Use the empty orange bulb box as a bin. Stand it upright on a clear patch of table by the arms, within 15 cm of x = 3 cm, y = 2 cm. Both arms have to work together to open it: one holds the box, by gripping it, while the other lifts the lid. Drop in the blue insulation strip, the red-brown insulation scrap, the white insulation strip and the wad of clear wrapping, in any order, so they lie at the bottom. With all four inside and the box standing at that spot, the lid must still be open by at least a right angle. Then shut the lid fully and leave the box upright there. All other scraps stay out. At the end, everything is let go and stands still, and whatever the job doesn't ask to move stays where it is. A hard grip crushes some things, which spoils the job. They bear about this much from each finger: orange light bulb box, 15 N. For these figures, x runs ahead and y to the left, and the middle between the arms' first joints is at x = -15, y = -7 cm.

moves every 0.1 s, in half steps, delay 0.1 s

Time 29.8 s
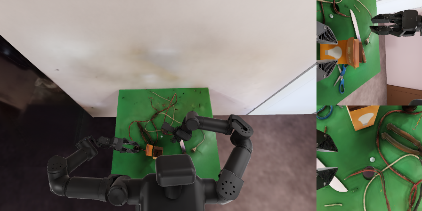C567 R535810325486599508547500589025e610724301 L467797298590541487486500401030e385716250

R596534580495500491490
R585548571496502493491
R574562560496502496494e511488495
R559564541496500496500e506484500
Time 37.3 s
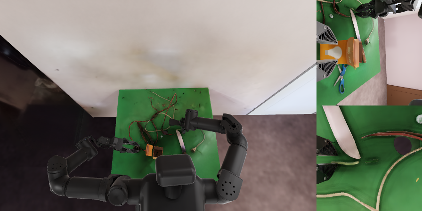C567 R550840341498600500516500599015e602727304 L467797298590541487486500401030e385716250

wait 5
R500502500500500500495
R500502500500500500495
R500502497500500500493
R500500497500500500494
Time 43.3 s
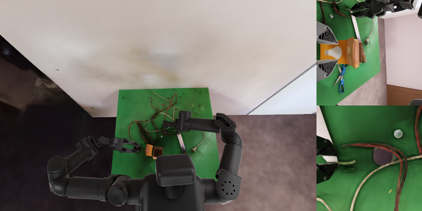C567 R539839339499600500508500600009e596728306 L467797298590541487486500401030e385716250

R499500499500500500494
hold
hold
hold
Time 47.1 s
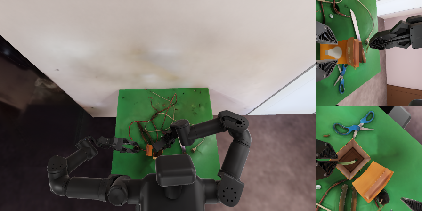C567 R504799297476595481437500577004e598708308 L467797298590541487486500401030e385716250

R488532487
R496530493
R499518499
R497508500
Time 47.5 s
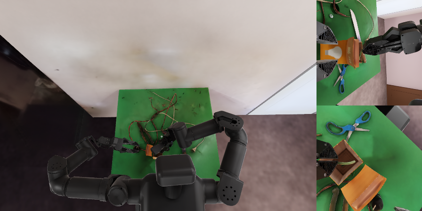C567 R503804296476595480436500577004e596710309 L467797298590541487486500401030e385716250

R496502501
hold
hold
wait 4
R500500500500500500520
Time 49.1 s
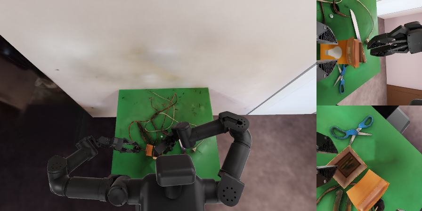C567 R515800296478596482434499575023e602706306 L467797298590541487486500401030e385716250

R601554495523470475500
R578586486519472476500
R560604487513480482500
R541598488506488489500e481546510
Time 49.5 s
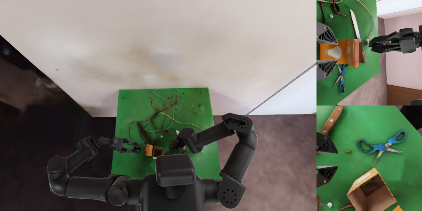C567 R528816296492599493422498563023e604706305 L467797298590541487486500401030e385716250

R531586489502494493500e493550504
R520560489
R513538490
R506516497
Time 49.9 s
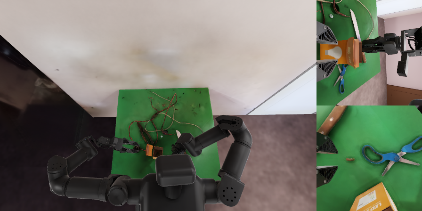C567 R532827295494600493421500561023e603712306 L467797298590541487486500401030e385716250

R503506497
hold
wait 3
R496512490503500497500
R489524480506502494500
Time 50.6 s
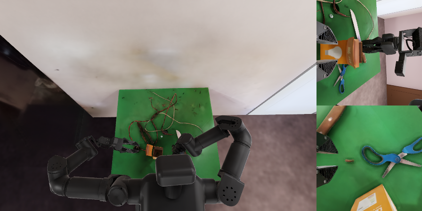C567 R532828296495600495422500562023e600714307 L467797298590541487486500401030e385716250

R482534467506500494500
R482538467504500496500
R489538474
R496536487
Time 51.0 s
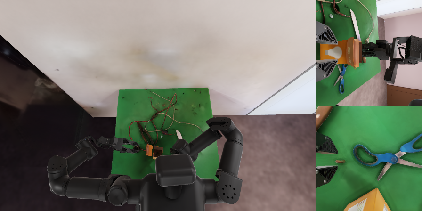C567 R529835290498600499422499562023e594721309 L467797298590541487486500401030e385716250

R502532496
R502528496
R501516499
R501506499
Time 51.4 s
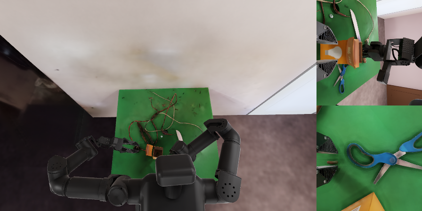C567 R529840290498600498422500562023e592725308 L467797298590541487486500401030e385716250

hold
hold
R500500500500500497482
R500498500500500497482
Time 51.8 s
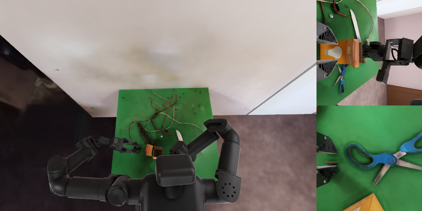C567 R529840290499600499422500562014e592725308 L467797298590541487486500401030e385716250

R500500500500500500487
hold
hold
hold
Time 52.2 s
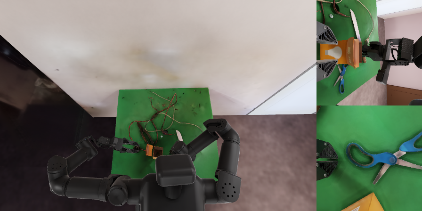C567 R529840290499600498422500562006e592725308 L467797298590541487486500401030e385716250

hold
R501500499500500500506
R501496499
R501492499
R501488501
R501484501
R500488500
R500494500
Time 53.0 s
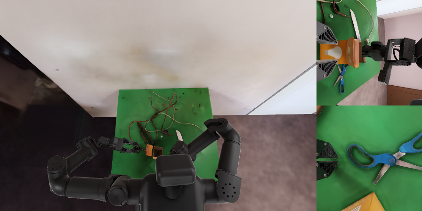C567 R529838290499600499422500562006e592724308 L467797298590541487486500401030e385716250

hold
hold
R500484500
R500468500
R494432503499506501500
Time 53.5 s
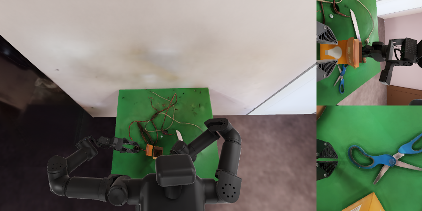C567 R529834289499600498422501563006e595721308 L467797298590541487486500401030e385716250

R490404504497512506500
R473382509493528515500
R466374508488544520500
R455378510485548522500
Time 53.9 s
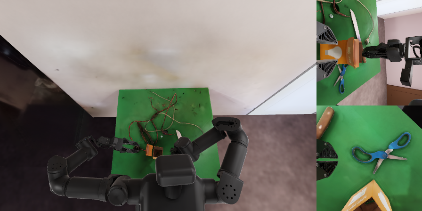C567 R527815290492599493436500577006e601720306 L467797298590541487486500401030e385716250

R448384506484546524500
R426420510490540521500
R404452512493532518500
R400484502493520513500
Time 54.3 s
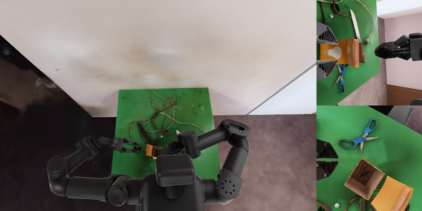C567 R514799292477597489460500592006e602728304 L467797298590541487486500401030e385716250

R408498508496516510500
R439514509498510504500
R465526506
R484530498e493484507
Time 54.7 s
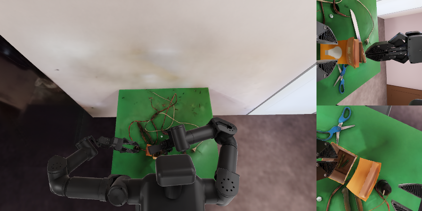C567 R500801293471595490467500594006e591733307 L467797298590541487486500401030e385716250

R493526498e503472509
R503512506
R504504504
hold
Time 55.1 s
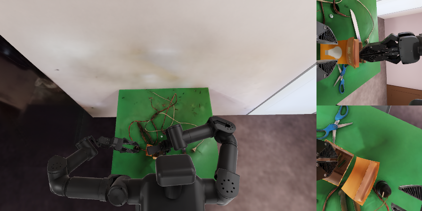C567 R500804293472595490467500594006e590731307 L467797298590541487486500401030e385716250

hold
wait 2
R500500500500500500519
R500500500500500500519
R500500500500500500515
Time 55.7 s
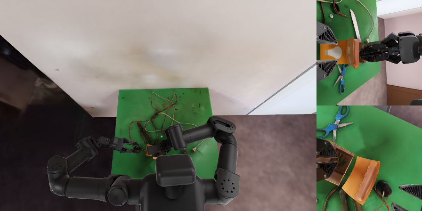C567 R500804293472595490467500594020e590729308 L467797298590541487486500401030e385716250

R500500500499500501506e504464510
R501484504e504444513
R508470523
R512468550504496493500
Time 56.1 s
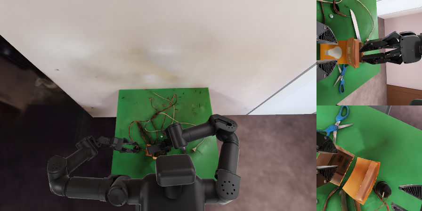C567 R501801295473596489466501594024e591721309 L467797298590541487486500401030e385716250

R520474575506492489500e503408511
R530494607510488485500e501402507
R541514621510486482500
R544542610510488482500
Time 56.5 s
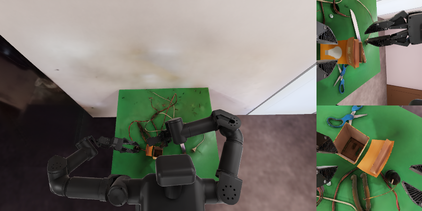C567 R506801316483598493458500591024e590710311 L467797298590541487486500401030e385716250

R539562593507490485500
R528586561503492489500
R523602547503496492500
R515598522499498493500
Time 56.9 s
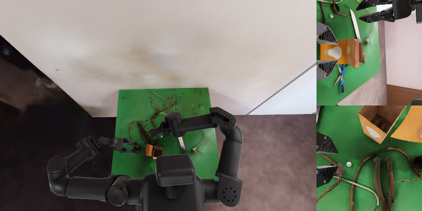C567 R511817329491600496454499589024e587711311 L467797298590541487486500401030e385716250

R511584514e487556498
R503556509e497544497
R501538499
R499516499
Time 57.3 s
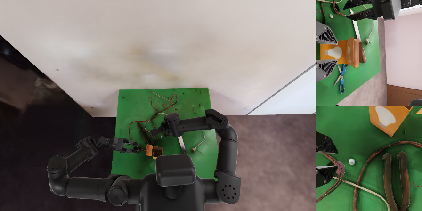C567 R513827332493600496454500589024e585718311 L467797298590541487486500401030e385716250

R499506496
R499502496
R497502497
R497502497
R497502497
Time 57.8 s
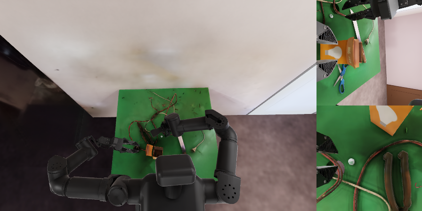C567 R513827332493600496453500589024e584718311 L467797298590541487486500401030e385716250

hold
hold
hold
R487508493502496496500
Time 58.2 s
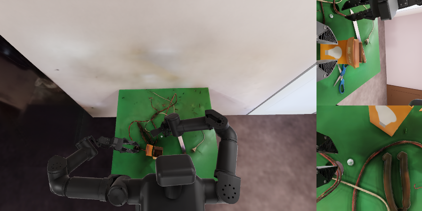C567 R512828331493600496453501588024e582719312 L467797298590541487486500401030e385716250

R476518487504496493500
R471524481506494492500
R475528483503494492500
R485530490502496496500e476534495
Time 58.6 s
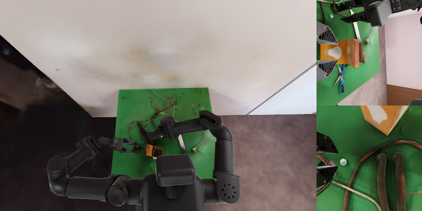C567 R507832329498600499450500586024e577722312 L467797298590541487486500401030e385716250

R496530496e496538493
R502532493
R500530497
R499526499
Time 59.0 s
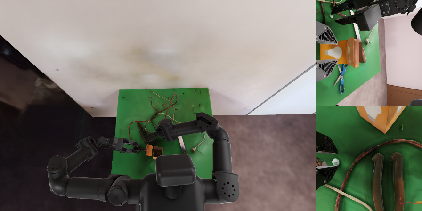C567 R507837329498600499450500587024e575726311 L467797298590541487486500401030e385716250

R500524497
R500514497e503522494
R501506499e504518496
R500502497
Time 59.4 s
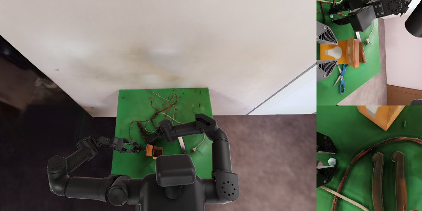C567 R507840329499600499450500587024e574729310 L467797298590541487486500401030e385716250

hold
hold
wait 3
R500500497500500500487
R500500497500500500487
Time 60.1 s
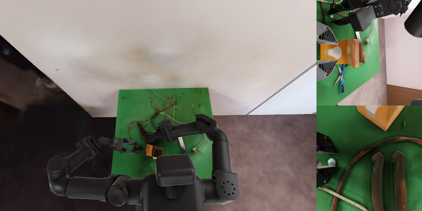C567 R507840328498600499450500587019e575730310 L467797298590541487486500401030e385716250

R500500500501500499489
hold
hold
hold
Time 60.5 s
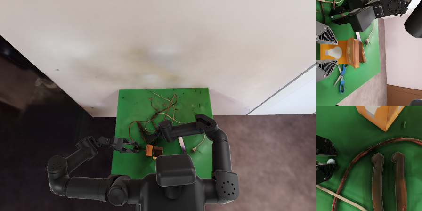C567 R507840328499600499450500587015e575730310 L467797298590541487486500401030e385716250

R500500500500500500506
hold
R500496500
R500492500
R500488500
R500486500
R501490499
R501494499e509508497
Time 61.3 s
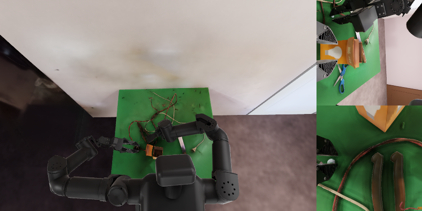C567 R507838329499600500450500586015e575729310 L467797298590541487486500401030e385716250

Re509510497
hold
hold
hold
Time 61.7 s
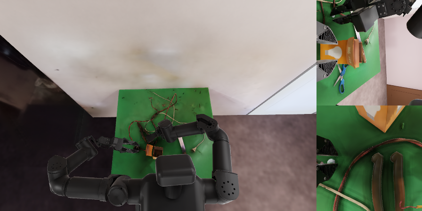C567 R507837328499600499450501587015e576729310 L467797298590541487486500401030e385716250

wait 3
R500484500
R500468500
R496426498501506504500
R496396493500514508500
R489376480497530520500e558490494
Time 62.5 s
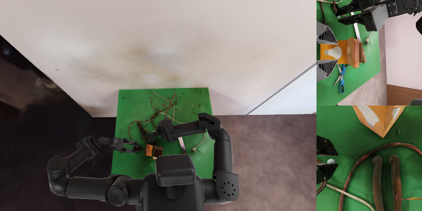C567 R507825326497600498455501589015e581727310 L467797298590541487486500401030e385716250

R485372467494544528500e565524484
R481384449492546530500
R479396440492542527500
R473434415492534524500
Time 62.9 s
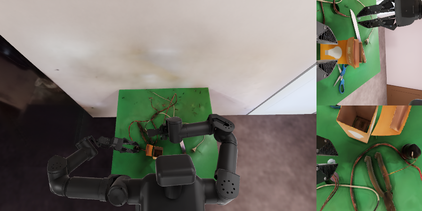C567 R505803316478598497484500599015e589730308 L467797298590541487486500401030e385716250

R475450399497532520500
R477464384498528516500
R476474368497526514500e507478504
R478488385497522511500e507472507
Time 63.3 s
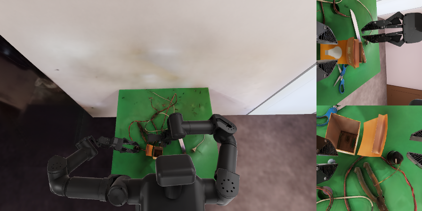C567 R500800304470595498494500600015e590731307 L467797298590541487486500401030e385716250

R497510416499518501500e507478504
R511528462500508497500
R506530489
R500516497e500498500
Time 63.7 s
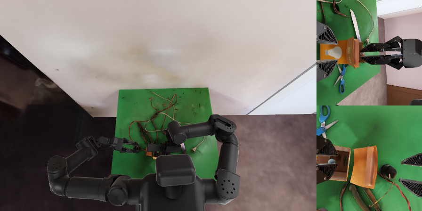C567 R500803294468595501501500600015e591729308 L467797298590541487486500401030e385716250

R502506496e498490504
R501500504
hold
hold
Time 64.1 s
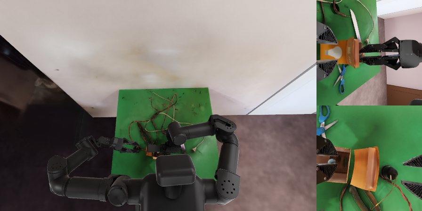C567 R500804293469595500501500600015e591729308 L467797298590541487486500401030e385716250

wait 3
R500500500500500500524
R500500500500500500524
R500500500500500500519
R500500500500500500507e497490503
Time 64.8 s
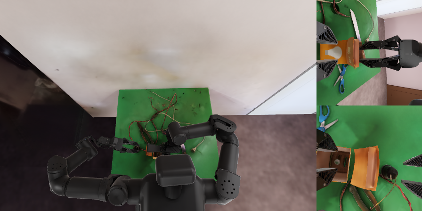C567 R500804293468595500501500600037e591728308 L467797298590541487486500401030e385716250

Re497490503
hold
hold
hold
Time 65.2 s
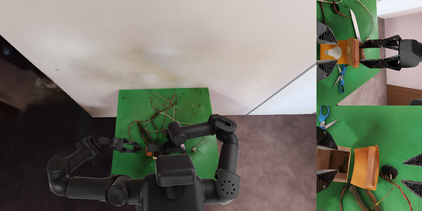C567 R500804293469595500501500600038e593728308 L467797298590541487486500401030e385716250

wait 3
R510492499501502507500
R520484498501504516500
R541486494501506535528
R554490490503508552528
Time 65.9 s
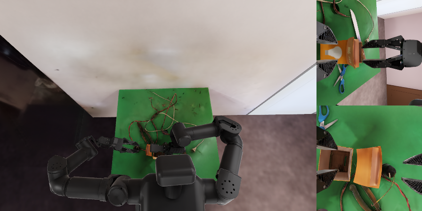C567 R504801294452587504503498600051e610730295 L467797298590541487486500401030e385716250

R567506480500510558540
R564516474499508559536e676482284
R557544473497508552526e618482317
R550566469498506544514e568494366
